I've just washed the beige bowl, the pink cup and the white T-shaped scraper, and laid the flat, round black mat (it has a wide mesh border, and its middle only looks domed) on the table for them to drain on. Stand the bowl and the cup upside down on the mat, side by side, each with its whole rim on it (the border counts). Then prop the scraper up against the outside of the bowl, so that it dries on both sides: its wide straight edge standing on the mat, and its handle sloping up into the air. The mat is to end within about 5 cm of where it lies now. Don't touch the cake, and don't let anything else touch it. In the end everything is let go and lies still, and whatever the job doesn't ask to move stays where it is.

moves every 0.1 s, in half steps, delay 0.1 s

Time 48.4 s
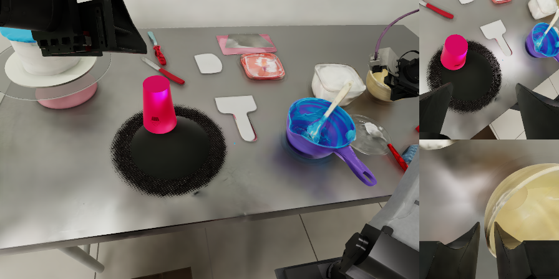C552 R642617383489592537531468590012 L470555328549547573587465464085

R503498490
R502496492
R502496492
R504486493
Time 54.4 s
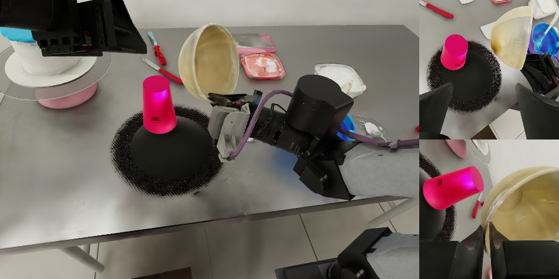C552 R502586335412507547516411543005 L470555328549547573587465464085

R454494492503492511496
R451490491505490512496
R456492493504492509496
R464486497504494507496
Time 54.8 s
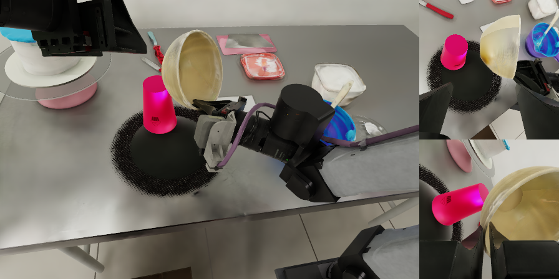C552 R495588332409504541517412545005 L470555328549547573587465464085

R468480502506496508496
R472476505508496508496
R471474507508496510496
R471470507508496510496
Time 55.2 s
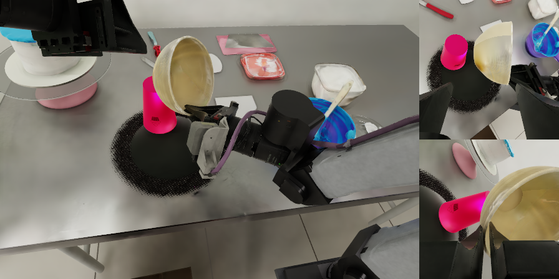C552 R491589330408503538517413546005 L470555328549547573587465464085

R469468507508496510496
R469466508510496511496
R472464511510498509496
R478466513508500508496
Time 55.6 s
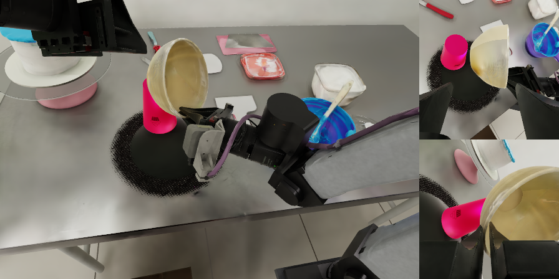C552 R489590329407501536517413547005 L470555328549547573587465464085

R482466512511500507496
R484468514509500506496
R486466515511500507496
R486466515511500507496
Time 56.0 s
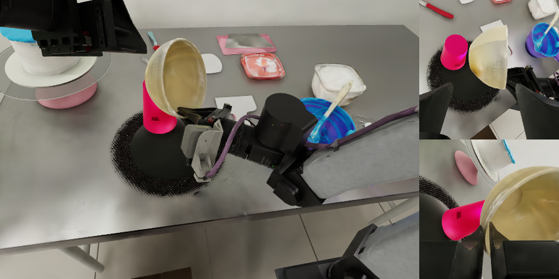C552 R488589329407500536518413546005 L470555328549547573587465464085

R489474510509500506496
R492486506
R497494503
R499496502
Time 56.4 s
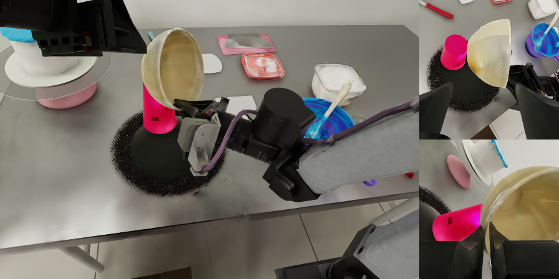C552 R487586330407497536520412544005 L470555328549547573587465464085

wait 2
L503506497501502498500
L505510495
L513518491
L515532483499502498500
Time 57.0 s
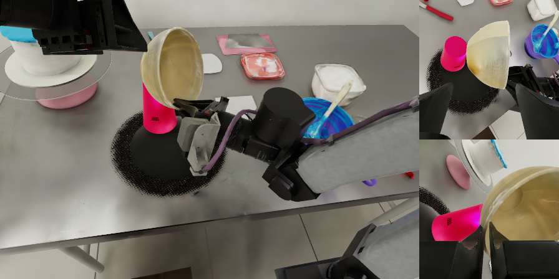C552 R487586330407496536520412543005 L470555328550546574586465464085

L522538481497504495500
L522538479497504495500
L526538486
L529540491
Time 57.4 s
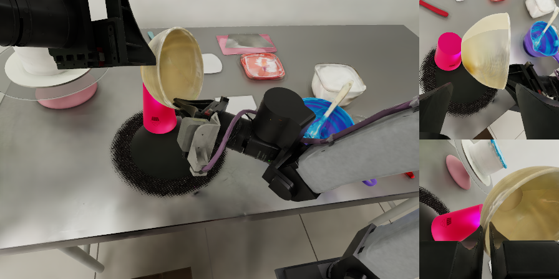C552 R487586330407496536520412543005 L473560328552546572585463463085

L526544503
L524550512
L517558523495498503500
L512560526493500504500
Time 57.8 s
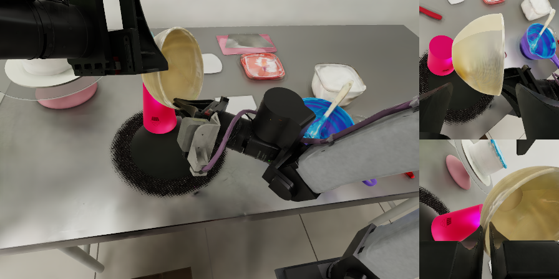C552 R487586330407496536520412543005 L478563329553543573584462461085

L508556525495500505500
L506548524
L504538517
L505536514
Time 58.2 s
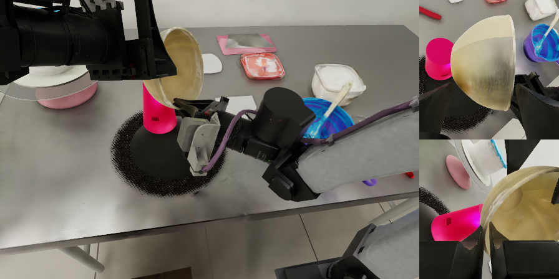C552 R487586330407496536520412543005 L480569334553544573584462462085

L504530516
L506528516
L506522516
L505514512
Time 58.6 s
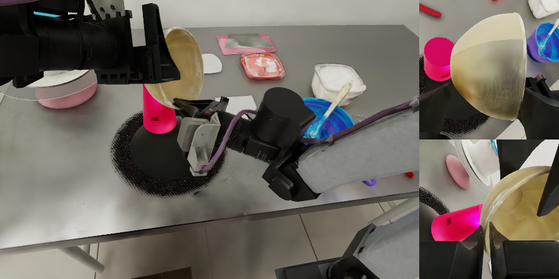C552 R487586330407496536520412543005 L481573336552546572585462463085

L507508514
L508506517
L509504515
L506498510
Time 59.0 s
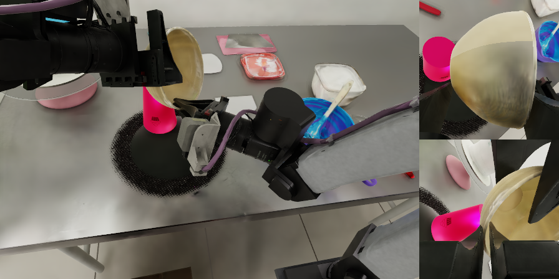C552 R487586330407496536520412543005 L482575337552547571585462463085

L504490509
L504488507
L504488507
L504488507
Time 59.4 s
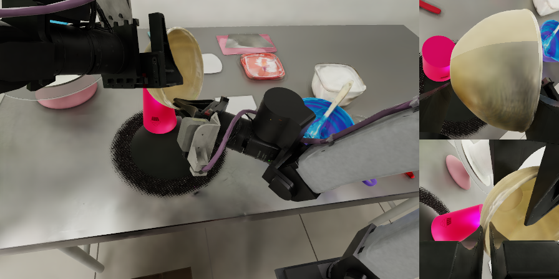C552 R487586330407496536520412543005 L482576337552547571585462463085

L502492507
L501498504
hold
hold
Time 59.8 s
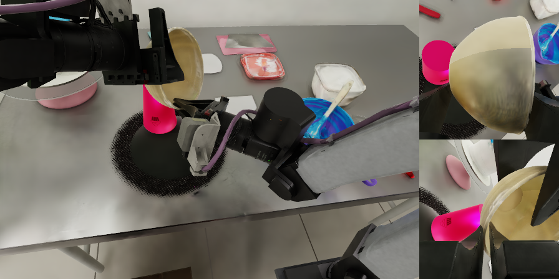C552 R487586330407496536520412543005 L482575338552546572585462463085

hold
hold
L500500500500500500476
L500500500500500500476
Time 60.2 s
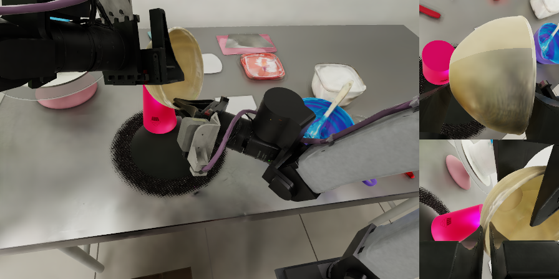C552 R487586330407496536520412543005 L482575338552546572585462462080

L500500500500500500485
L501500498499500498487
L500500500499500498487
L501500498499500498487
R498500499498500499528
R498500499498500499528
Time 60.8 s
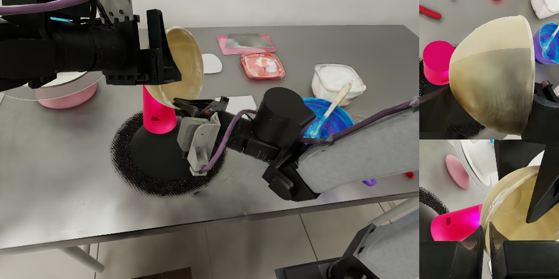C552 R486585330407496536520412543009 L482575338552546572585463462074

R501502498498500499521
R501506498
R501508498
R501508498
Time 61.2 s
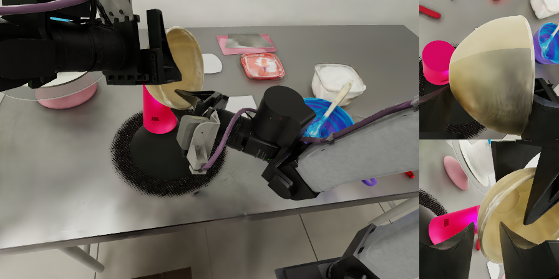C552 R486584331407495536521412542032 L482575338552546572585463462074

R517504492
R531502485
R556498475494504498500
R576508468489506495500
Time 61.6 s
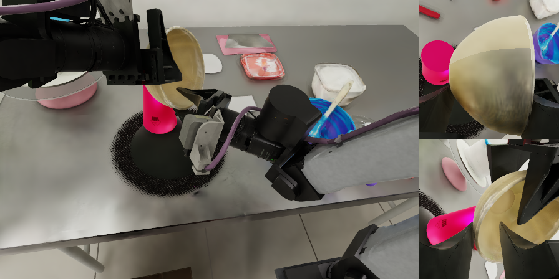C552 R488582329407494536522412542032 L483575338553546572585462462074

R558512476490504497500
R546512481482510499500
R543528486468516498500
R550524492461524500508 L498504499503500505490
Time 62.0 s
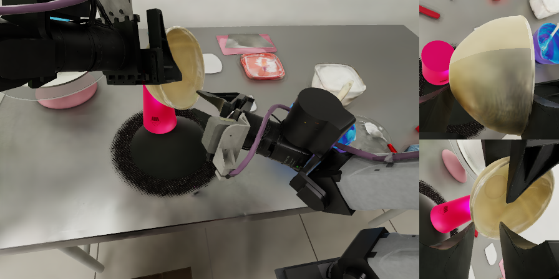C552 R497581326409498541522413545032 L483575338552546572585462462074

R547516502460532504508 L501508498506502510490
R546524512456536503508 L502516494511506521490
R543520517458538503500 L501524490516510533490
R540510527461540506506 L501532488522512543490
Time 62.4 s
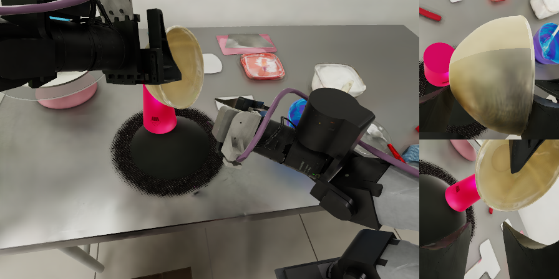C552 R505585325416511553527424559042 L482575339552545573585466460074

R537500532463540509500 L505536483525516548490
R537504534463540509506 L505536483528516551490
R536508536463540509500 L500534484530516553490
R535512540463540509506 L498532483530516553490
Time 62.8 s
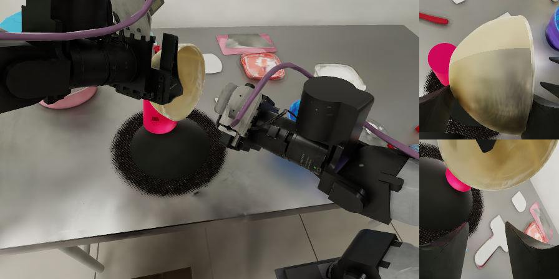C552 R511588328427524564538436567049 L483580337549547574586488451074

R538518545461540508500 L496530484529516555490
R539524547461540508506 L496528484529514555490
R535526546461540508500 L496526484532514554490
R531528547461540508506 L496528484530514553490
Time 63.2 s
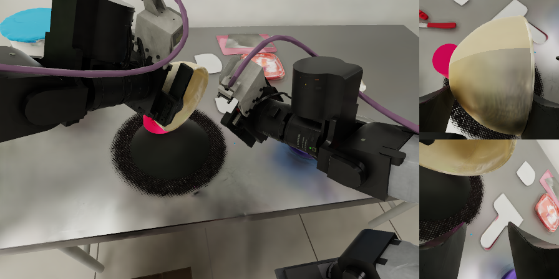C552 R517591334441538571551450570056 L484584335545547576581515443074

R531530549461540506505 L494532482529514555490
R531534549461540506506 L494530484529514555490
R529534547463540507500 L496532484529514557490
R527536546463540507505 L494534484527514557490
